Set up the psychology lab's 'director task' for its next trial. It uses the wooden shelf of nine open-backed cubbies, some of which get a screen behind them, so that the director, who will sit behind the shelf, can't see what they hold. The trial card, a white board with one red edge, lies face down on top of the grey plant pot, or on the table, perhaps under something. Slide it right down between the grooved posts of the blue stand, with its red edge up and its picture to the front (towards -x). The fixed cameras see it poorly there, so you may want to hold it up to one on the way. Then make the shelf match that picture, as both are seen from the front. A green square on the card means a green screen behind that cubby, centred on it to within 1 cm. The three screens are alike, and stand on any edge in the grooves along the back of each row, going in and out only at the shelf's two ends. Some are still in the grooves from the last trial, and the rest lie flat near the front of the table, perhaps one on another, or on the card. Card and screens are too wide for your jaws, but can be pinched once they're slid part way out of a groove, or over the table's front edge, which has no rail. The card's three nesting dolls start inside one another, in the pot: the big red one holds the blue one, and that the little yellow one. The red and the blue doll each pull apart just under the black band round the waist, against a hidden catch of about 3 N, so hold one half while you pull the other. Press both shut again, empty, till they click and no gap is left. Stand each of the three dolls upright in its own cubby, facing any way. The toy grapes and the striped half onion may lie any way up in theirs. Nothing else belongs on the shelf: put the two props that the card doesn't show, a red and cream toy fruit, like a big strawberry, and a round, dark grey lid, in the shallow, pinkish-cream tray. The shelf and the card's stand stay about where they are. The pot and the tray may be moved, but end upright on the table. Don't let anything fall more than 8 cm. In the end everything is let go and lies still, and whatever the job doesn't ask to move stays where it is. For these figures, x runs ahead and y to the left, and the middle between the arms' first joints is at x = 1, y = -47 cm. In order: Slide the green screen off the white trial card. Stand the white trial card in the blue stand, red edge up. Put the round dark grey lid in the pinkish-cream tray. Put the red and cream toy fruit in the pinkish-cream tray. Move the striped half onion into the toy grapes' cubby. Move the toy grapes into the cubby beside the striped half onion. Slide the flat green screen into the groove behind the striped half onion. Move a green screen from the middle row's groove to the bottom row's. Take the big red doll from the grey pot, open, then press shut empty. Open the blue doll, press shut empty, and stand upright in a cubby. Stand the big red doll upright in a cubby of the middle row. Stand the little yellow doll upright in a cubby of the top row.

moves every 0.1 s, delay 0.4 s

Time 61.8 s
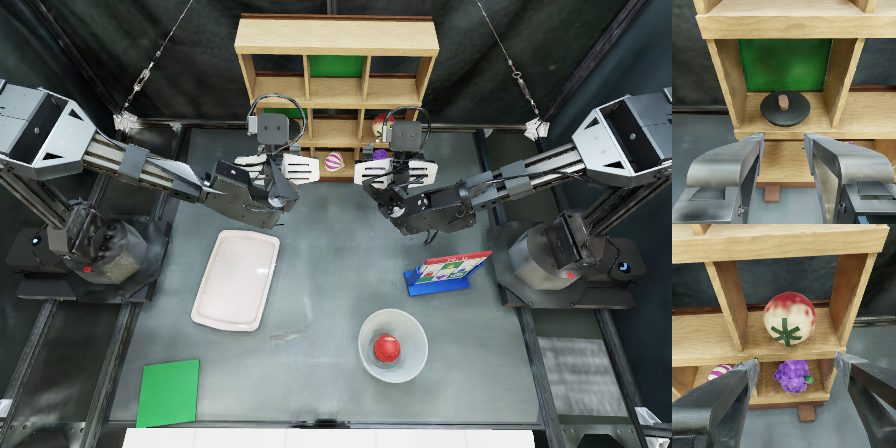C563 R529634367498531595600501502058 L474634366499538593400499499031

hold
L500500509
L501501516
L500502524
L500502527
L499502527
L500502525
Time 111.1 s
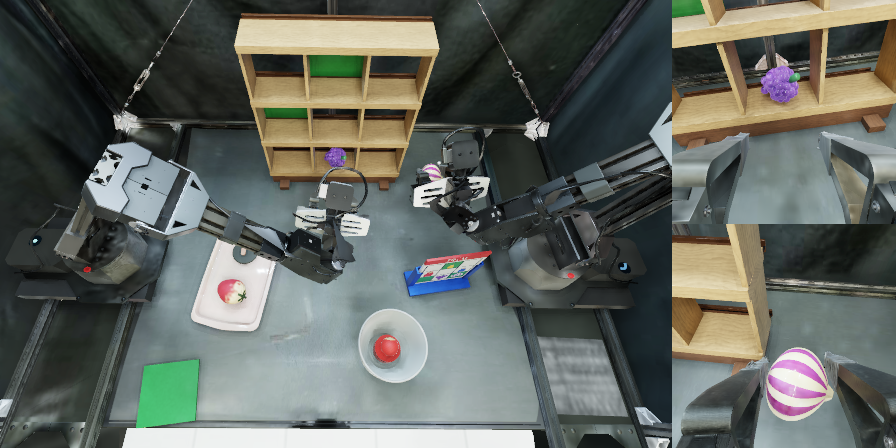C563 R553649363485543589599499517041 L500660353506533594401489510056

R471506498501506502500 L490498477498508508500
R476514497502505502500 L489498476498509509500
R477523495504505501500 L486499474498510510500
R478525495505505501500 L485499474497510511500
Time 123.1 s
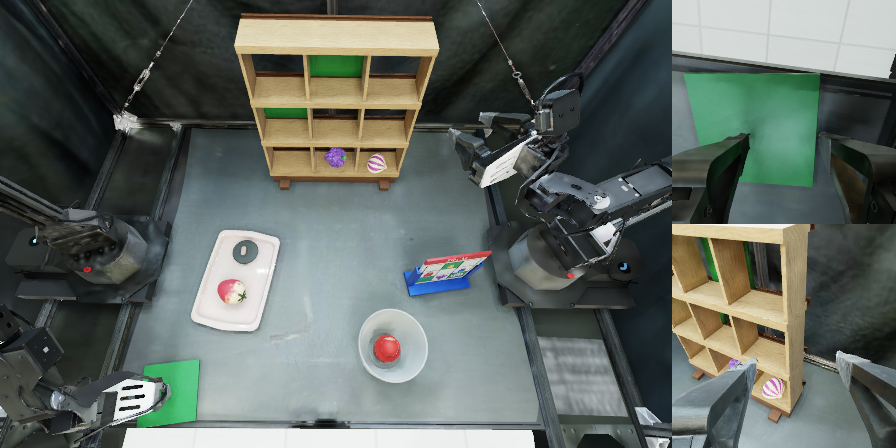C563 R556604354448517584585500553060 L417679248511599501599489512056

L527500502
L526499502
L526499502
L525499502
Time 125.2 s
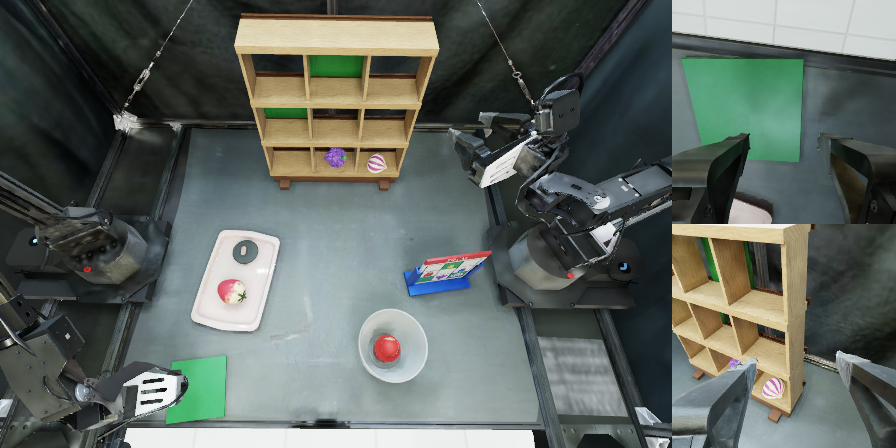C563 R556604354448517583585500553060 L426673252509599505599490512056

hold
hold
hold
hold
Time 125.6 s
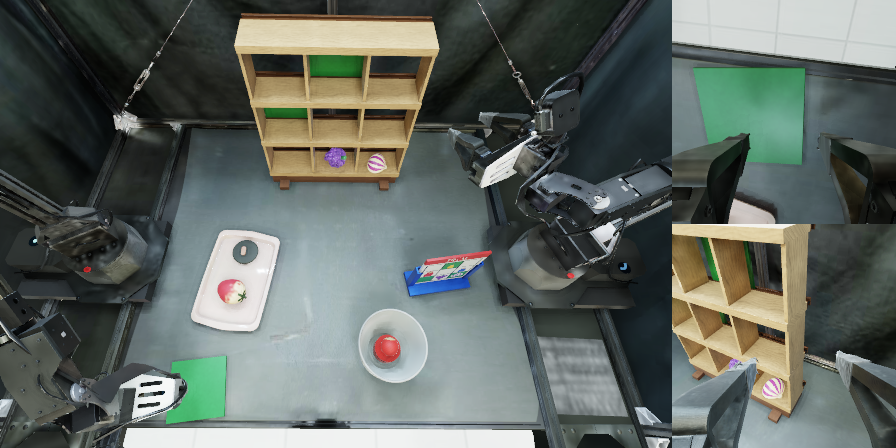C563 R556604354448517583585500553060 L427671250510599502599490511056

L500505500500499499500
L501510500
L500511500
L498514504
L497514504
L497516506
L496517507
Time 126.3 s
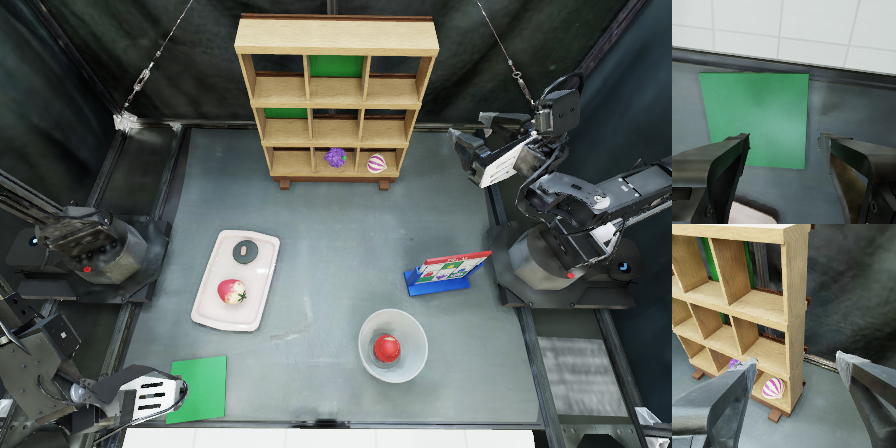C563 R556604354448517583585500553060 L428672249512599500599488512056

L496516507
L496516508
L495514508
L495511507
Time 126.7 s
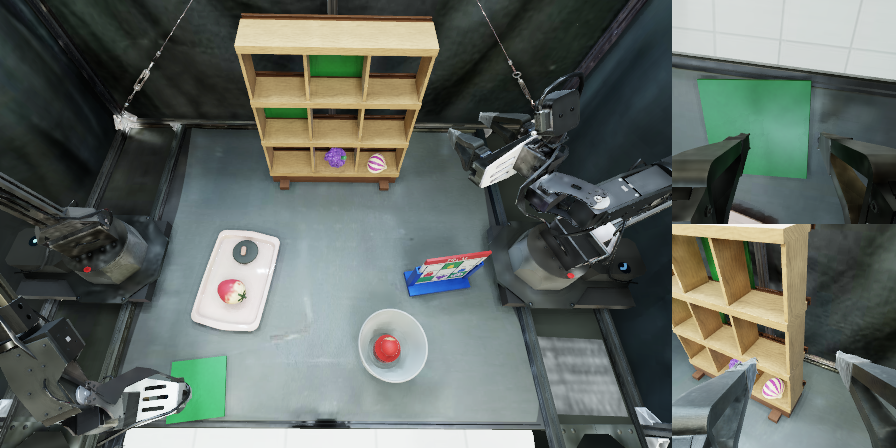C563 R556604354448517583585500553060 L428674248512599499599488512056

L495509508
L496508507
L496508507
L496507507
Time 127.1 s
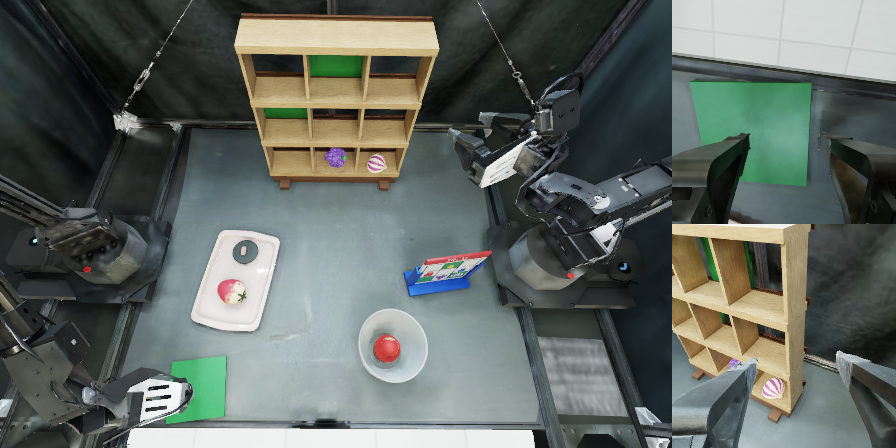C563 R556604354448517583585500553060 L428677248512599499599488512056

L496506506
L498504504
L499502502
hold
hold
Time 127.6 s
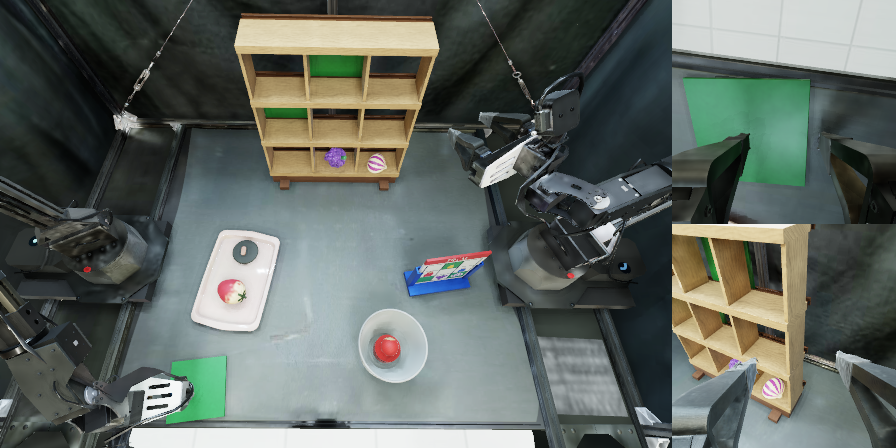C563 R556604354448517583585500553060 L428678249512599501599488512056

hold
L500500501499499500500
hold
L506499501
L510498500
L516498502
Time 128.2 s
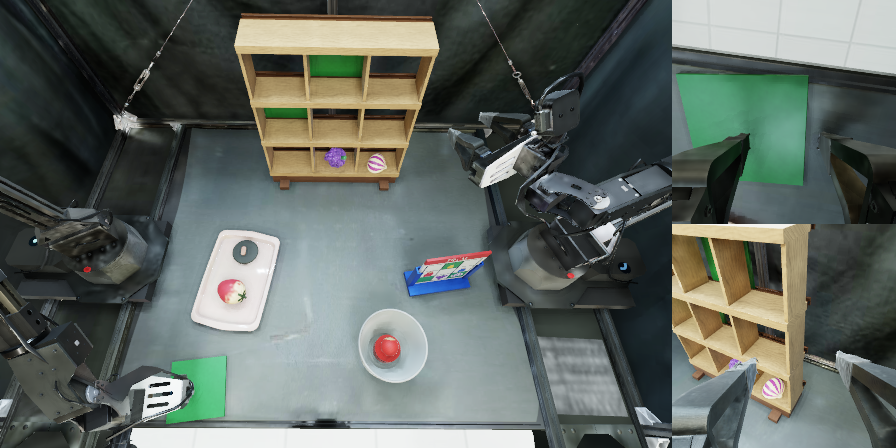C563 R556604354448517583585500553060 L427679250511599502599489512056

L520498501
L523497499
L523498499
L524497500
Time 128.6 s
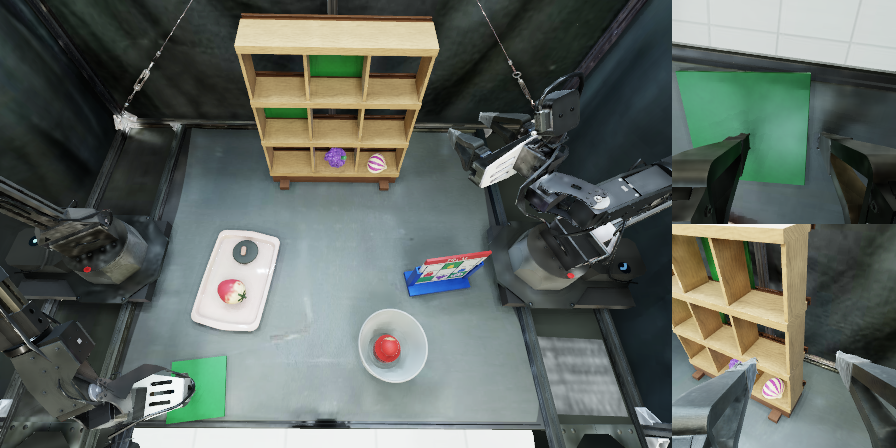C563 R556604354448517583585500553060 L427679250511599501599489512056

L525497499
L525497499
L524498500
L525497500
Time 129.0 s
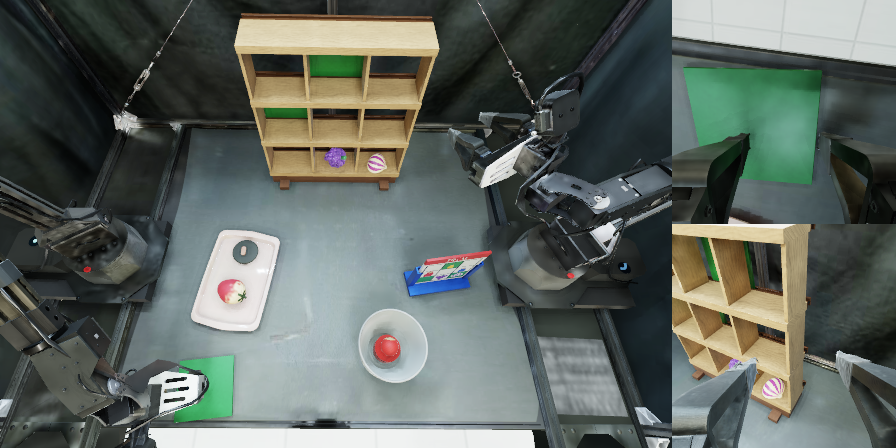C563 R556604354448517583585500553060 L434679251511599502599489512056

L525497500
L525497500
L525497500
L525497500
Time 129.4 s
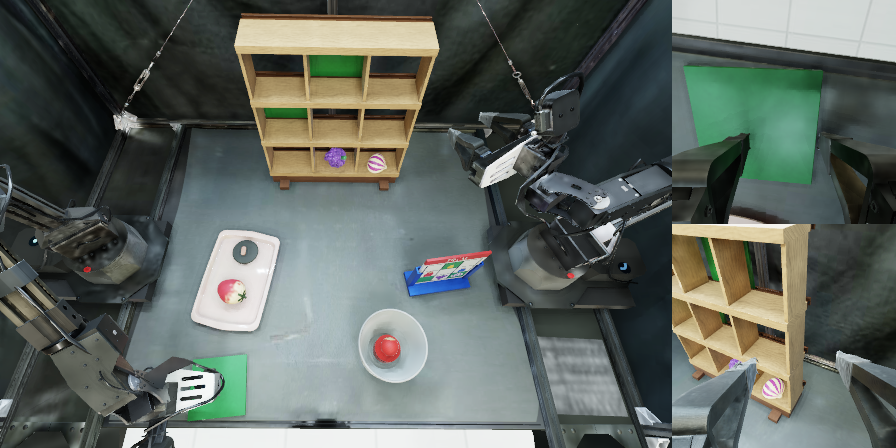C563 R556604354448517583585500553060 L440679252511599502599489512056

L525497501
L525497501
L525497501
L525497501
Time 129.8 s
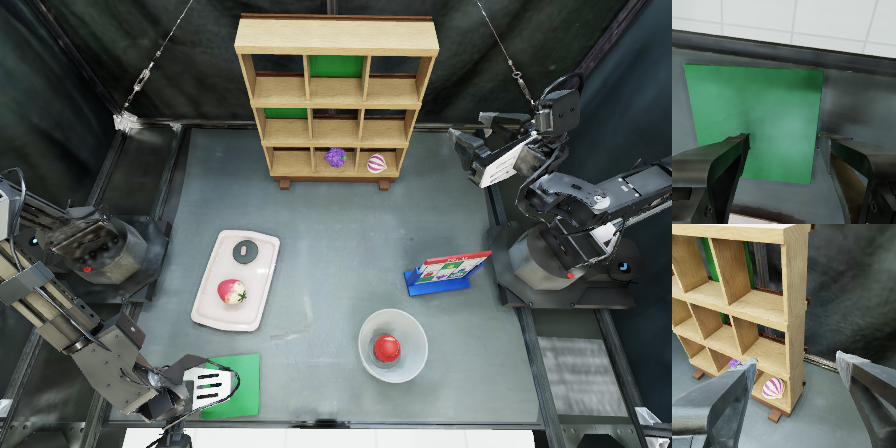C563 R556604354448517583585500553060 L446679253510599502599489512056

L525497501
L519496500
L518497500
L518497500
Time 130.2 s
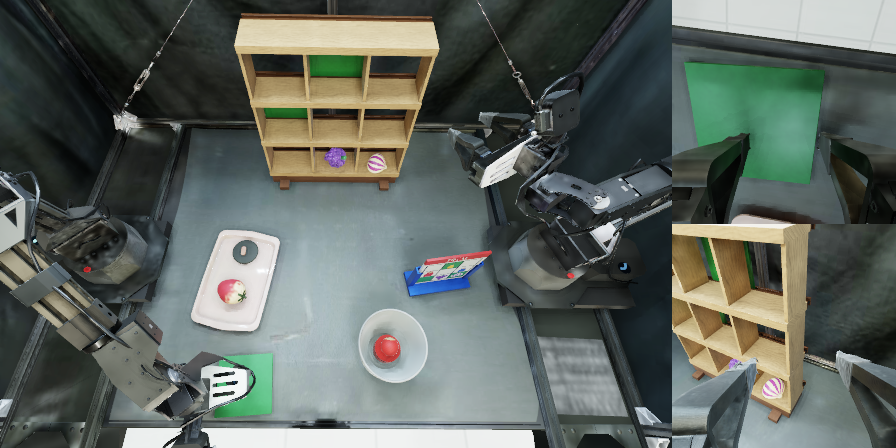C563 R556604354448517583585500553060 L453679254510599502599490512056

L518496499
L515496500
L514496500
L515497500
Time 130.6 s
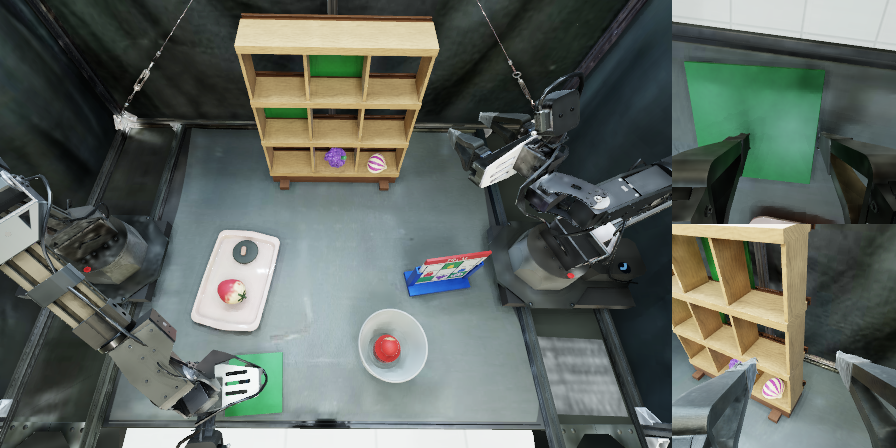C563 R556604354448517583585500553060 L457679254510599502599490512056

L516496500
L517496501
L514497501
L511496500
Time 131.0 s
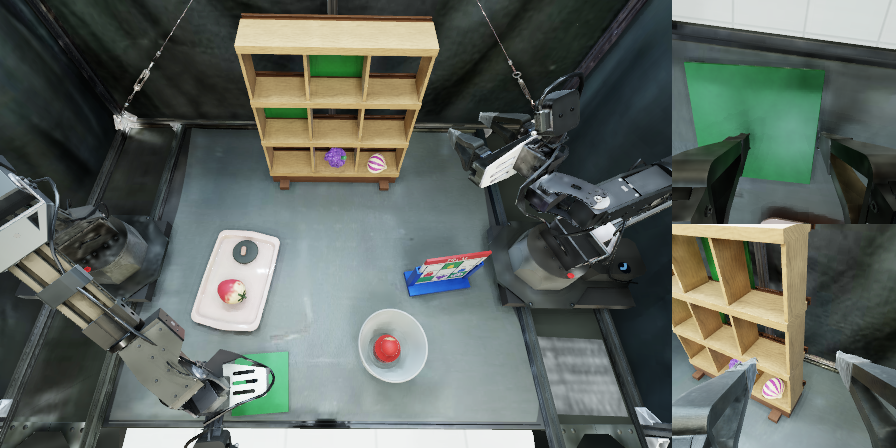C563 R556604354448517583585500553060 L460679254510599502599490512056

L509496500
L508496500
L508497500
L508496500
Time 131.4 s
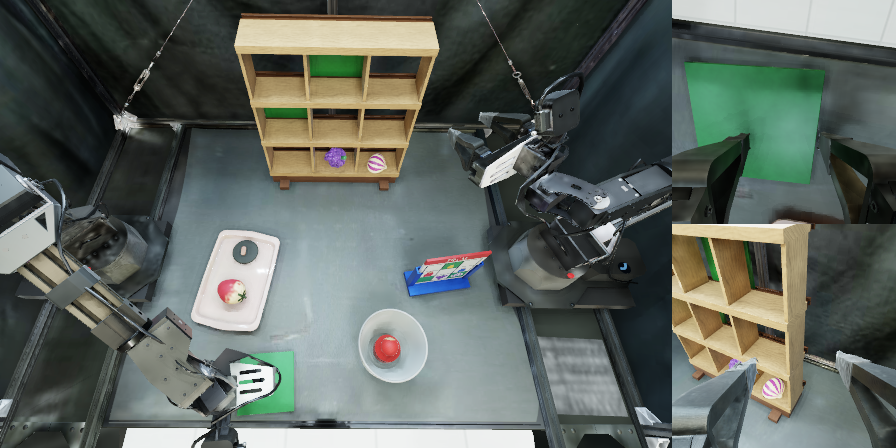C563 R556604354448517583585500553060 L463679255510599501599490513056

L506497500
L504496499
L502498498
L502498498
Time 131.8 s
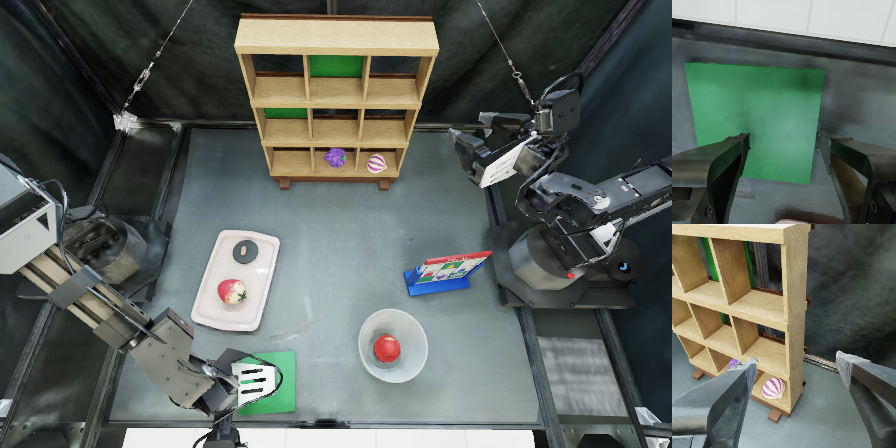C563 R556604354448517583585500553060 L464679255510599501599490513056

hold
hold
hold
hold
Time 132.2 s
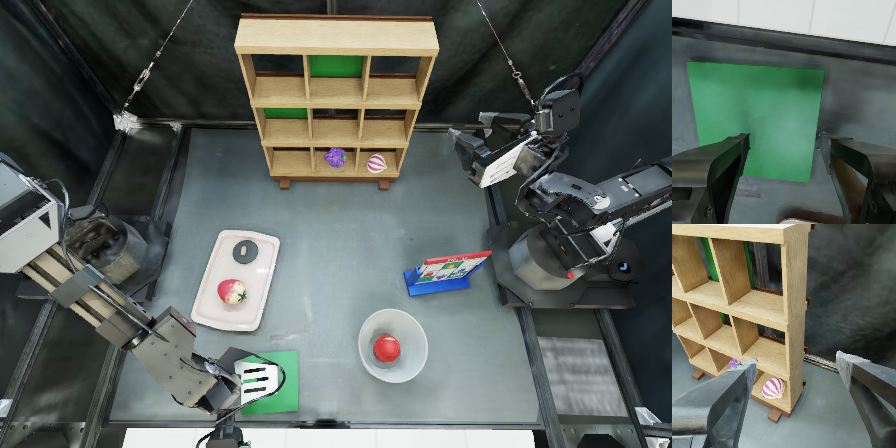C563 R556604354448517583585500553060 L465679255511599501599489513056

L497496500
L494492499
L495480500500498500500
L495470501500495500500
L498475502498487500500
L500485501497481501500
L501494503496478502500
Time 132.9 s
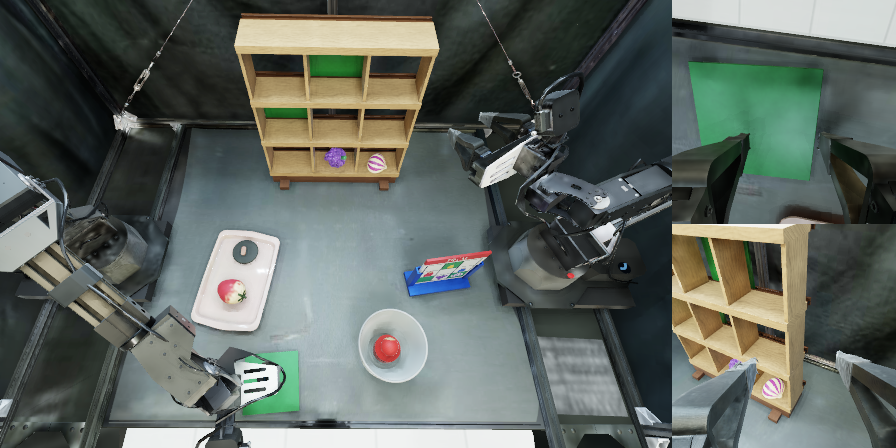C563 R556604354448517583585500553060 L465677255511599501599489513056

L502496505496477502500
L503497505496477502500
L503498505496477502500
L503498505497477502500
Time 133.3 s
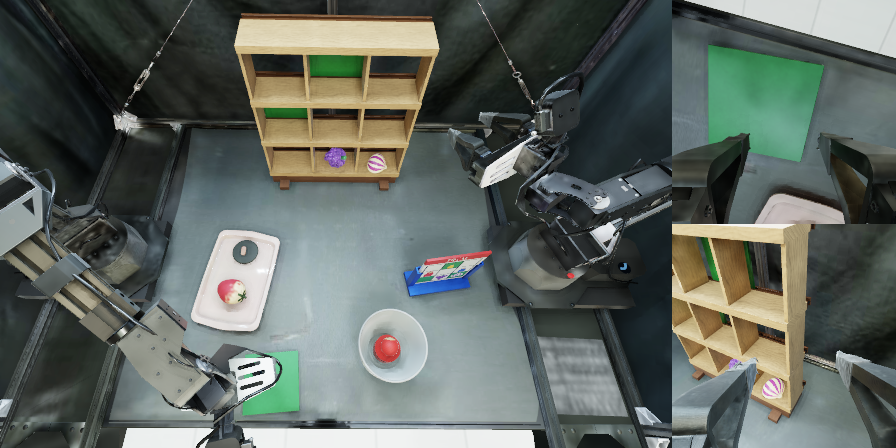C563 R556604354448517583585500553060 L464671256510600501596490528056

L503499505497477502500
L502499505497477502500
L502500504497477502500
L502500505497477503500
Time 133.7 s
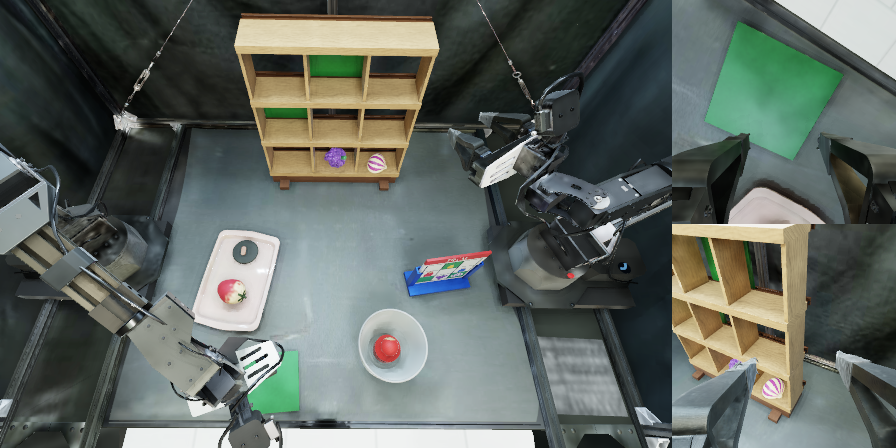C563 R556604354448517583585500553060 L465670258507600499584494554056

L502500505497478503500
L503501505497477503500
L503501504497477503500
L503501504497477503500
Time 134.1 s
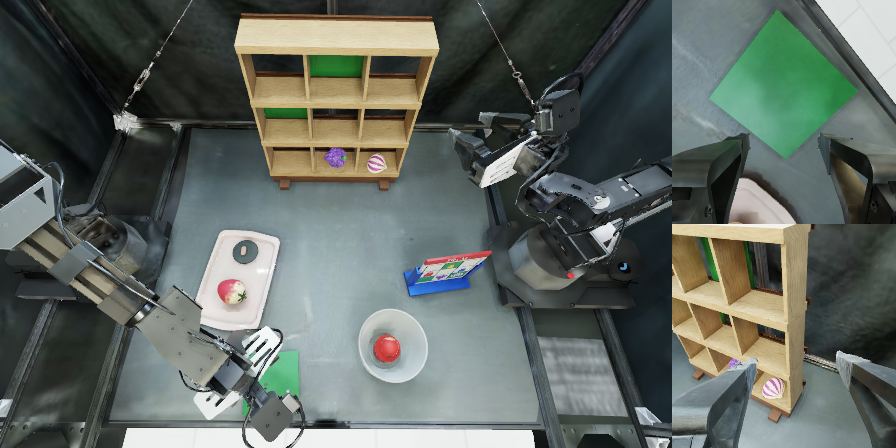C563 R556604354448517583585500553060 L466670259506600497566498575056

L502501504497478503500
L503502505498477503500
L503501504498477503500
L504500504497477503500
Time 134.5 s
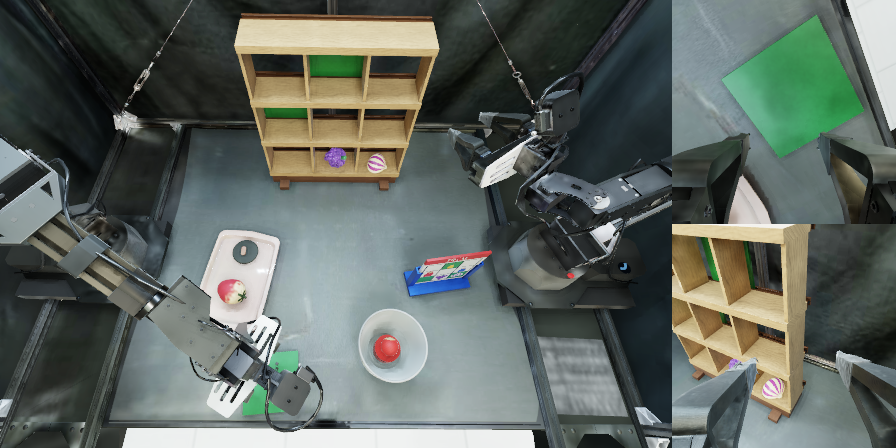C563 R556604354448517583585500553060 L467670261504600494543503590056

L504501504497478503500
L503509504498481503500
L502515503498485502500
L501514502499490502500
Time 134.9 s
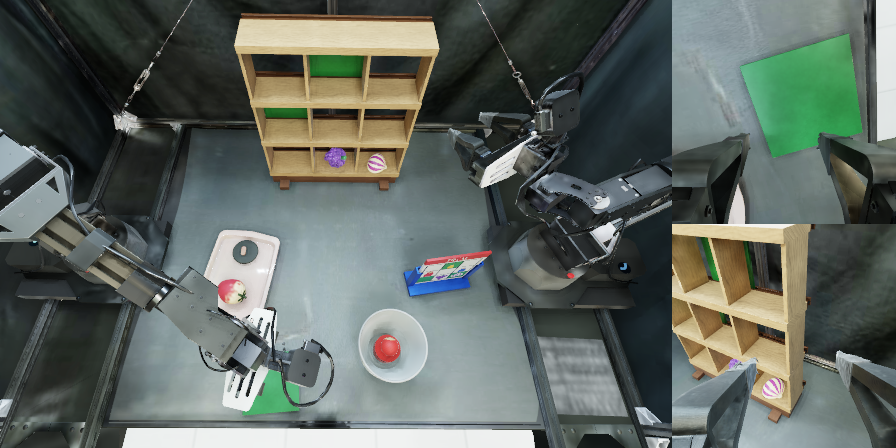C563 R556604354448517583585500553060 L468669262503600492516507598056

L498515502500494502500
L495516503501497502500
L495516503
L494515503
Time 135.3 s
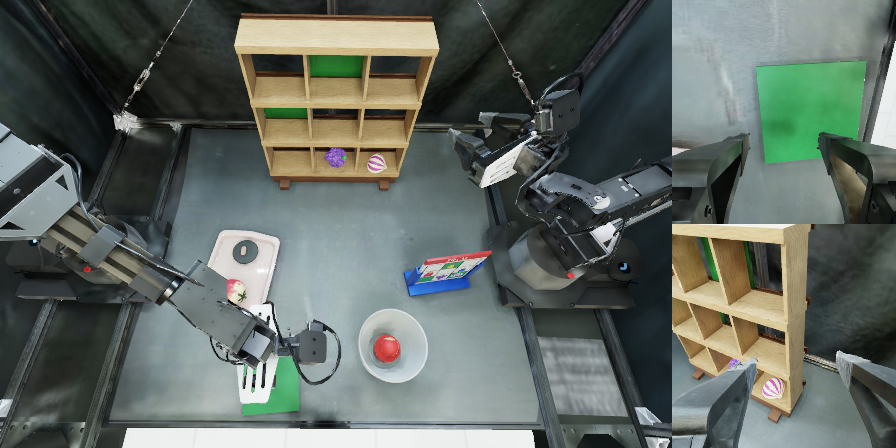C563 R556604354448517583585500553060 L470671263504599489495511599056

L494512503
L494511503
L493513503
L493512503
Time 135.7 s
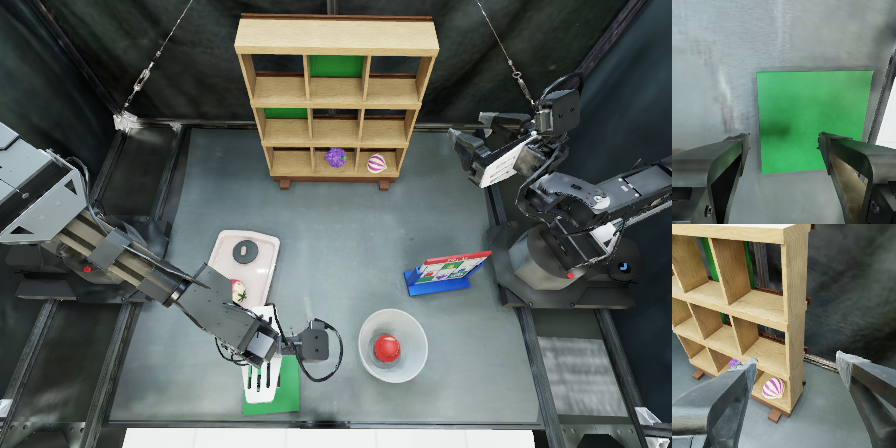C563 R556604354448517583585500553060 L471674262504599489492512599056

L493510503
L493507504
L493507504
L494506503
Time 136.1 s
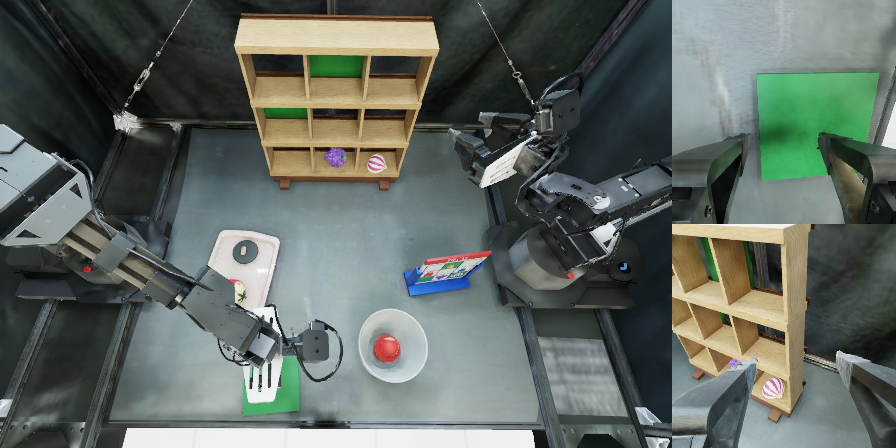C563 R556604354448517583585500553060 L471677262504599489491512599056

L493506503501499503500
L494505503
L497502502
L499501501
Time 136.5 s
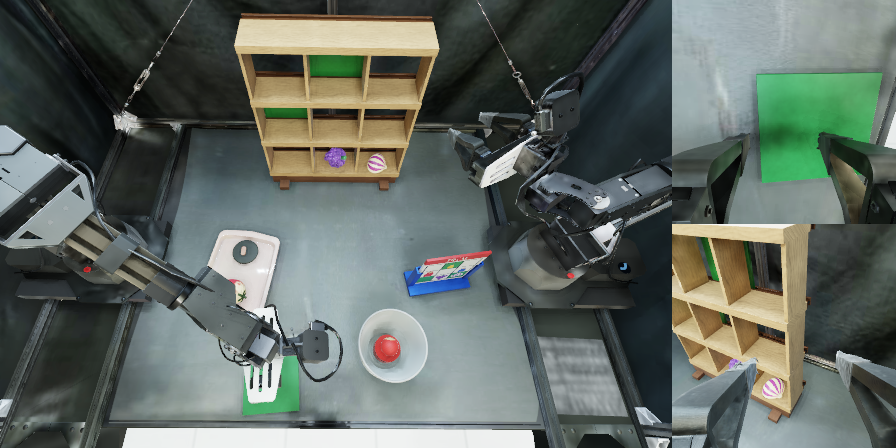C563 R556604354448517583585500553060 L471677263504599489491512599056

hold
hold
hold
hold
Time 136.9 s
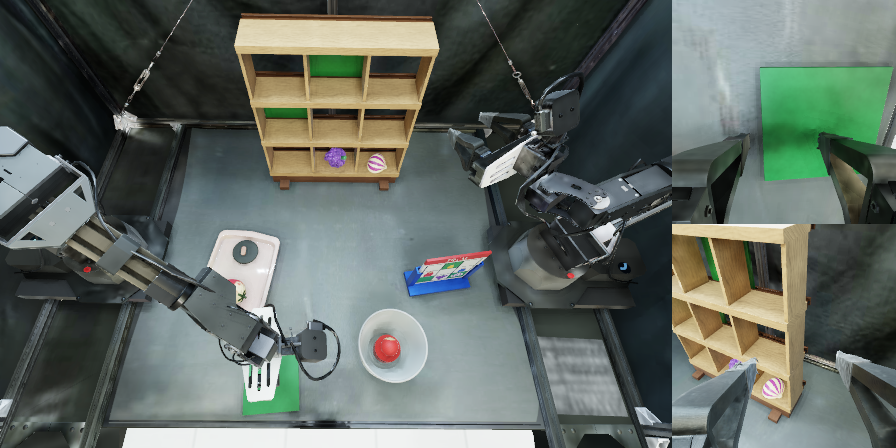C563 R556604354448517583585500553060 L469679263502599489491511599056

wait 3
L500499500500501499500
hold
L501499496
L501498492
L501498486
L502497481500499499500
L502497478499498499500
L503497478499498499500
L504497478499498499500
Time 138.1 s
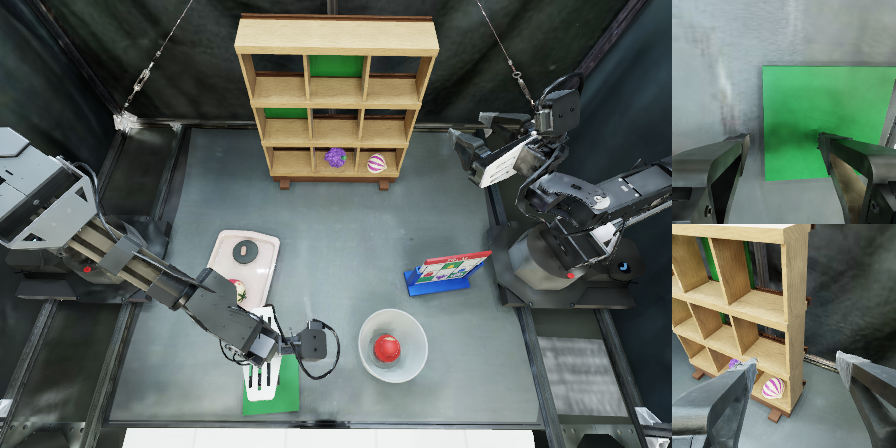C563 R556604354448517583585500553060 L469679263502599490489510599056

L504496477499497499500
L503496483
L503497485
L504497485500499498500
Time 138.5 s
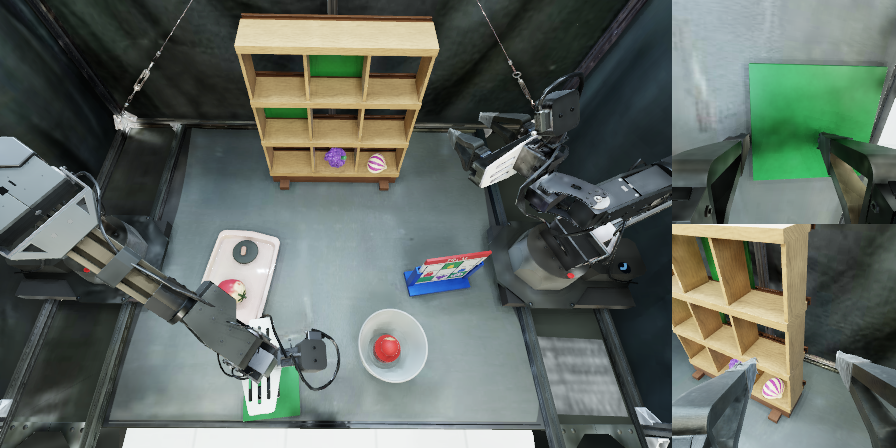C563 R556604354448517583585500553060 L469679258502599490486510598056

L504496484
L503496487
L502496488499500499500
L503496488
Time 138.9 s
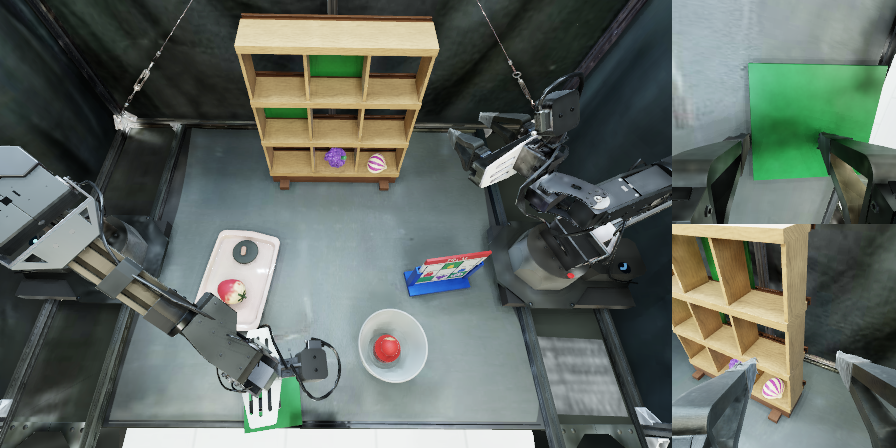C563 R556604354448517583585500553060 L470679254502599490482510598056

L503496486499499499500
L503496485
L503496487
L502496491
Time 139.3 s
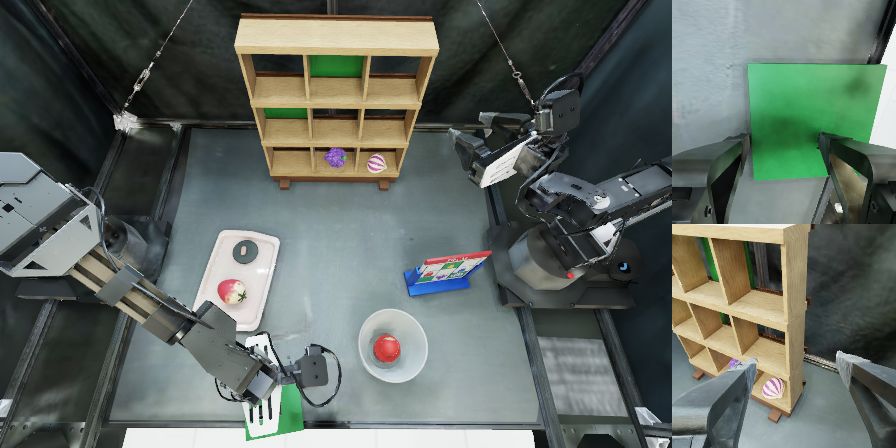C563 R556604354448517583585500553060 L470679251502600490481510598056

L501496493
L502497494
L502496493
L502496493
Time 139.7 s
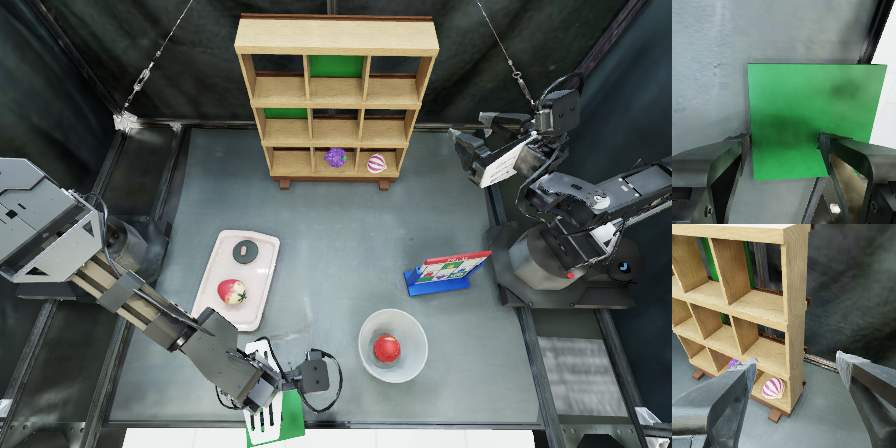C563 R556604354448517583585500553060 L471679249502599490479510597056

L502497495
L501498498
hold
hold
hold
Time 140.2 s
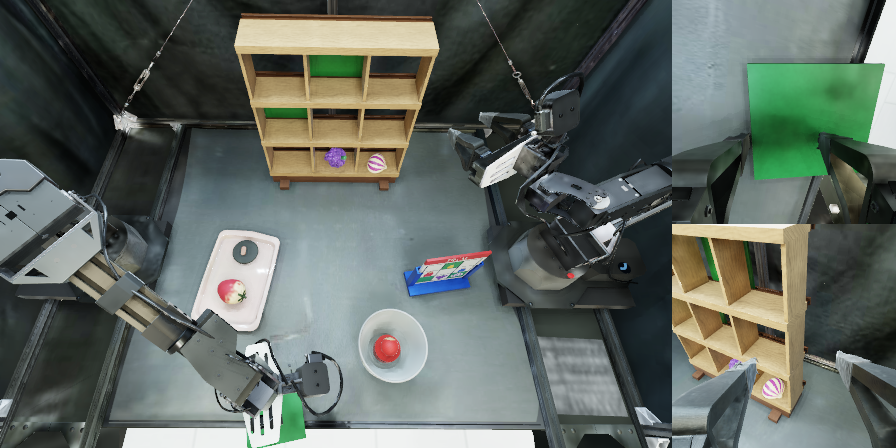C563 R556604354448517583585500553060 L471679247503599490480511597056

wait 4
L500496502
L500491505
L497475508502501498500
L494458510503503495500
L488455516507508491492
L482462521511512489492
L478473526515514489495
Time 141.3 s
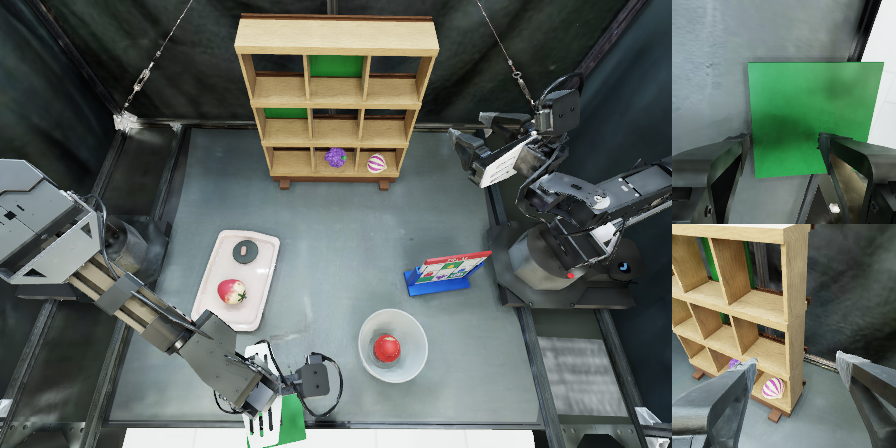C563 R556604354448517583585500553060 L471677248503599490480510597056

L480479529516514490500
L483487532517513491500
L486491533517513491500
L490493531518513492492
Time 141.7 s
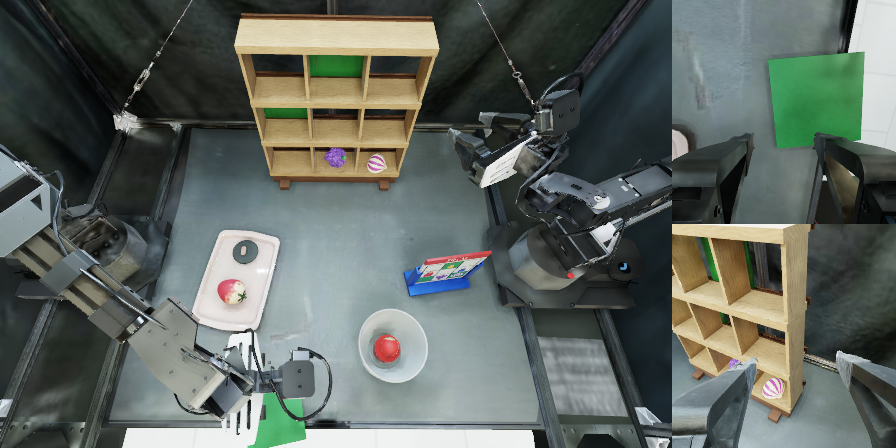C563 R556604354448517583585500553060 L468663252513599498491503600049

L493494531519513492492
L496493529520512492495
L499492528520512492500
L502490525520511492500
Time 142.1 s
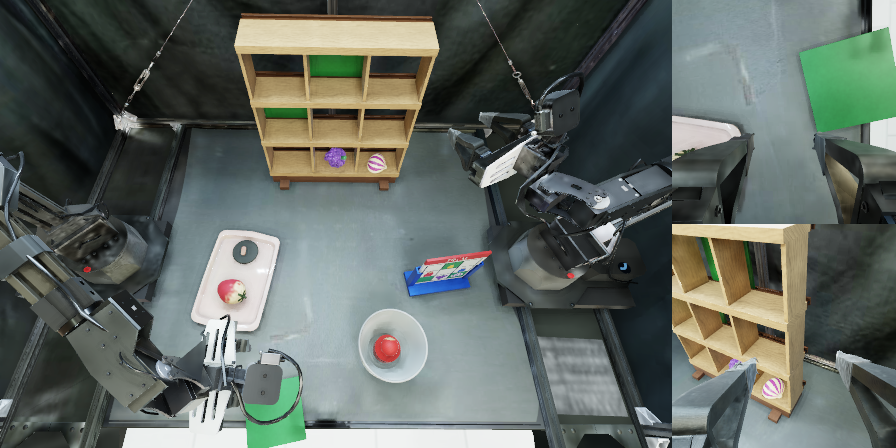C563 R556604354448517583585500553060 L463658261526596513507484599047

L505488523519511491500
L509485520519511490493
L510484518520511490493
L512481514519510489500
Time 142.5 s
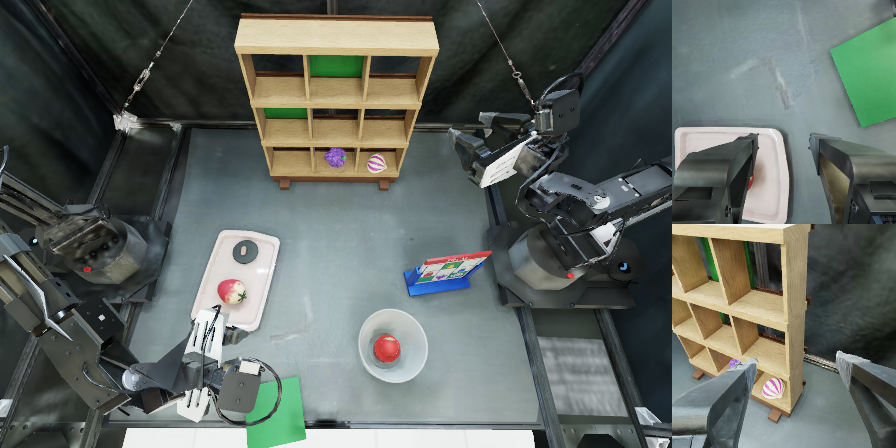C563 R556604354448517583585500553060 L462655269538588529519462591041

L513479511520510489500
L514477506520510488500
L515477502520509488500
L515478496520509488493
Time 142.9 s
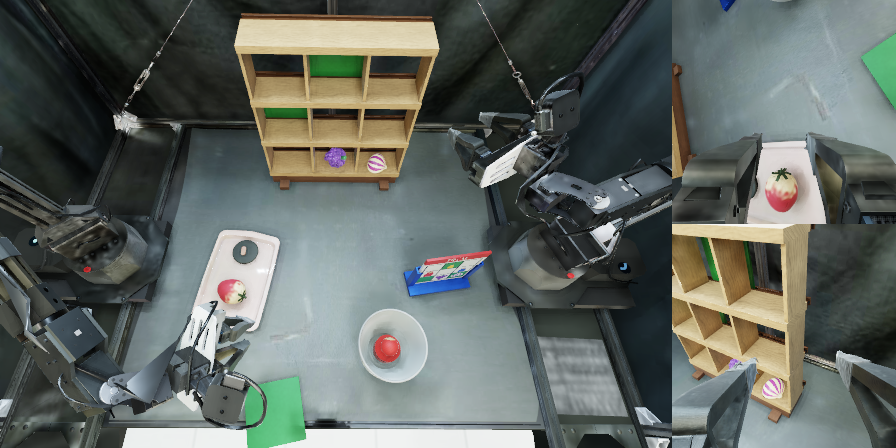C563 R556604354448517583585500553060 L466649274553575540525441577035

L517477490519509487493
L518476481518510485500
L518476474517510484500
L515483467515509485500
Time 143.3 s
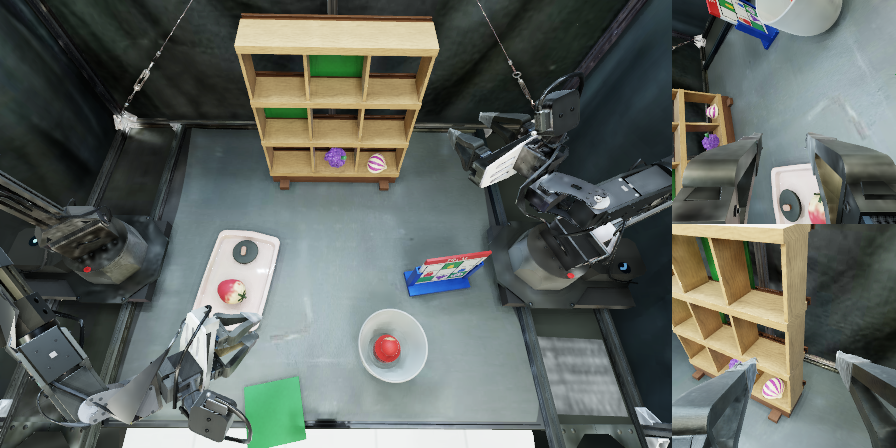C563 R556604354448517583585500553060 L471640275568557546524423560033

L513488462514509486500
L509492469510507489500
L506500468509506490500
L504506466508506491500
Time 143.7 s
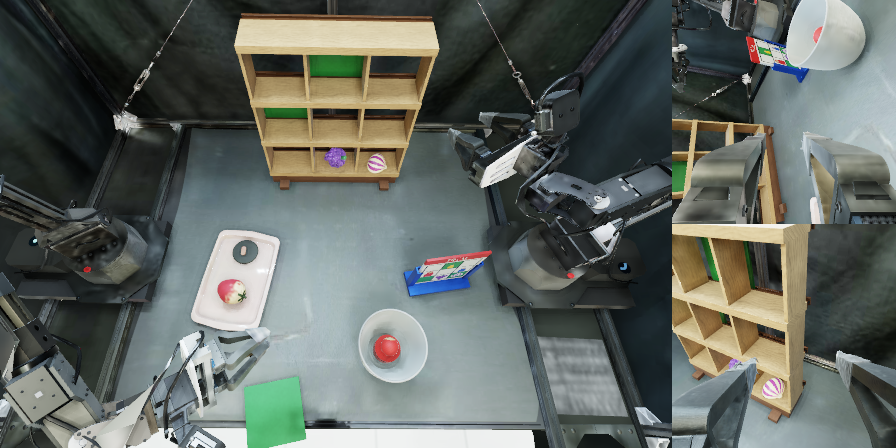C563 R556604354448517583585500553060 L477632268581535547516410540028

L504510462509506491500
L502507471506505493500
L500512474505504494500
L498518473505504494500
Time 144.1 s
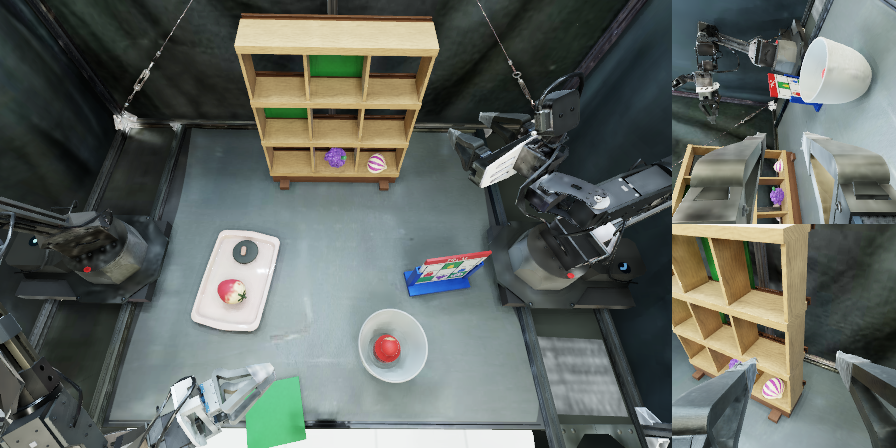C563 R556604354448517583585500553060 L481630255589519542508404527028

L497524470505505495500
L497518476504504496500
L496520479503503496500
L495525480504503496500
